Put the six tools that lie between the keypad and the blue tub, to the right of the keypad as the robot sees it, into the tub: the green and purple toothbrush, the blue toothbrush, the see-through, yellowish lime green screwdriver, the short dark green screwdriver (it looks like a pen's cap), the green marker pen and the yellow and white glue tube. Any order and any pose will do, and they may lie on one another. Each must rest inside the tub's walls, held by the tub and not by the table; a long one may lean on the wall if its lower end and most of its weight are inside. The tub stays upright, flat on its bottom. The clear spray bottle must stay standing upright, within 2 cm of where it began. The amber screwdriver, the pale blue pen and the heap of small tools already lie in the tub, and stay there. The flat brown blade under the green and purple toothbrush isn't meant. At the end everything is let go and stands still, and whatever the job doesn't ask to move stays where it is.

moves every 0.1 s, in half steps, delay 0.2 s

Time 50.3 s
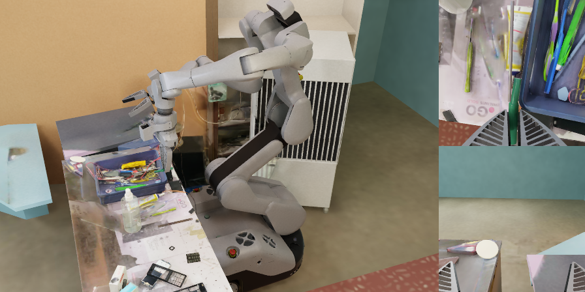C534 R396765719414538465462498592119e544761768 L445776627498600494456505590010e521656623 E500533

L454588561488522502491
L480620533492516499491
L492626519496512500491
L502606505496508500491
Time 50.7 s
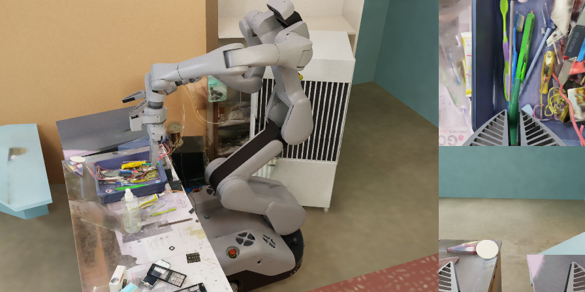C534 R396765719414538465462498592119e544761768 L433784640493599486470511595010e510660637 E500533

L506586500
L503550499498502499514
L506526496498502499511
L502510494500500500509
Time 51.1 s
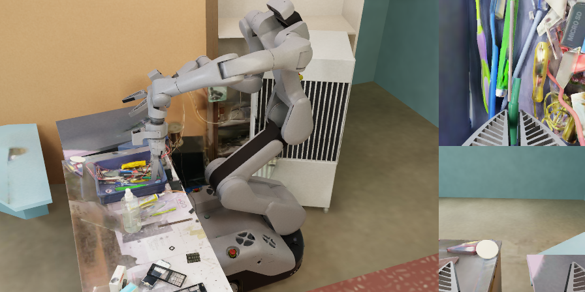C534 R396765719414538465462498592119e544761768 L432802642492598485475513596010e506670641 E500533

L502508494
L503506493
L505506493
L504506495
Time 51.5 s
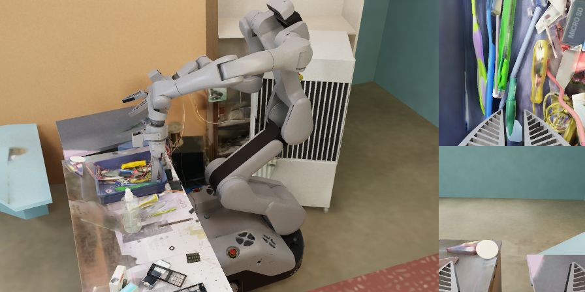C534 R396765719414538465462498592119e544761768 L432804643491598485475512596019e506671641 E500533

L504506495
L502504496
hold
hold
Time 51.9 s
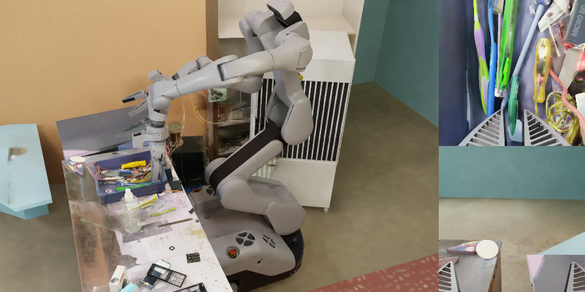C534 R396765719414538465462498592119e544761768 L432804642492598485475513596019e506671640 E500533

L499478497499500502500
L500458496500498504500
L505428476503494508500
L512408460506492511500
L521422427507490514500
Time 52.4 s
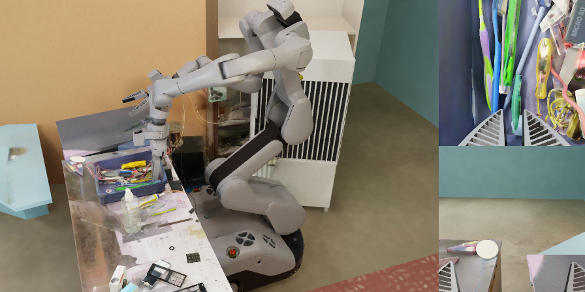C534 R396765719414538465462498592119e544761768 L434800641491598485474512596019e509668637 E500533

L531448402507490514500
L539478388505490513500
L540492391505490513500
L540510395506490511500
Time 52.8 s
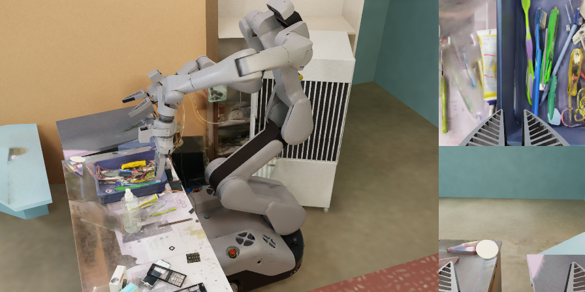C534 R396765719414538465462498592119e544761768 L440788623482598489468505595019e524658619 E500533

L537520398506490511500
L530526421503492508500
L523524444502492505500e539528468
L510514476e524522479
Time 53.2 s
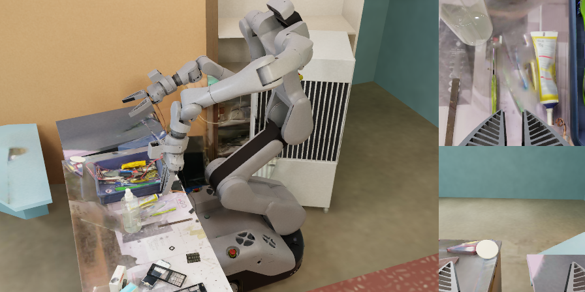C534 R396765719414538465462498592119e544761768 L447791605476597490463500593019e535659609 E500533

L511512494
L503502499
hold
L498496499
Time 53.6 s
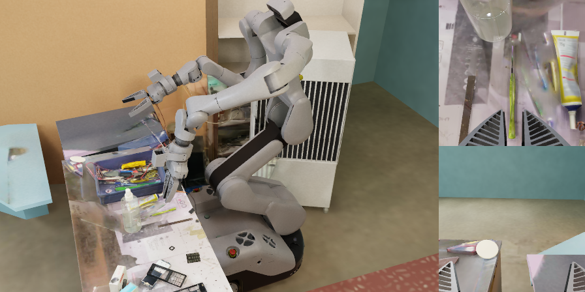C534 R396765719414538465462498592119e544761768 L449793600475596491461499592019e539662605 E500533

hold
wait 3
L496514498
L491530494
L487544495
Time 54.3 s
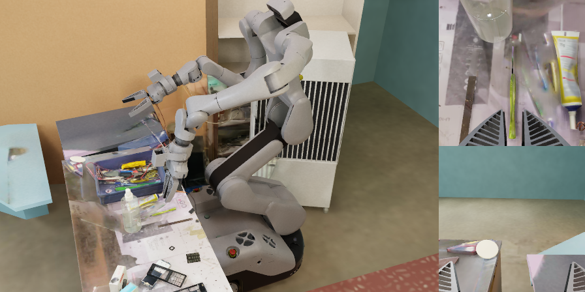C534 R396765719414538465462498592119e544761768 L449793600475596491461499592019e539663606 E500533

L484548496502502501500
L488542497
L490536498
L490526498
